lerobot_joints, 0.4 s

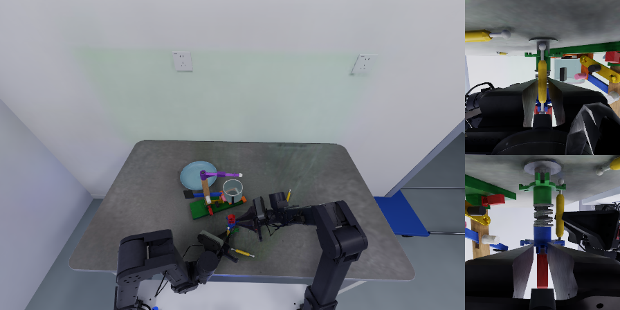R joints 14 107 46 1 -69 -60, 279 -58 98, -8 97 -24, -100 -8 0, 14. L joints -69 112 24 70 -40 -10, 243 -12 64, 86 -44 -26, 46 89 1, 10. Camera -75 -39 849, 70 1 -71, 2 -100 0
{"right_j1.pos": 14.0, "right_j2.pos": 107.3, "right_j3.pos": 45.9, "right_j4.pos": 1.0, "right_j5.pos": -69.2, "right_j6.pos": -59.8, "right_grip.pos": 16, "left_j1.pos": -69.0, "left_j2.pos": 111.9, "left_j3.pos": 24.4, "left_j4.pos": 70.4, "left_j5.pos": -40.1, "left_j6.pos": -9.9, "left_grip.pos": 12}

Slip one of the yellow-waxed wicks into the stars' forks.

{"right_j1.pos": 14.2, "right_j2.pos": 107.2, "right_j3.pos": 45.7, "right_j4.pos": 0.7, "right_j5.pos": -68.0, "right_j6.pos": -59.4, "right_grip.pos": 0, "left_j1.pos": -68.1, "left_j2.pos": 112.2, "left_j3.pos": 25.7, "left_j4.pos": 69.6, "left_j5.pos": -39.3, "left_j6.pos": -9.6, "left_grip.pos": 5}
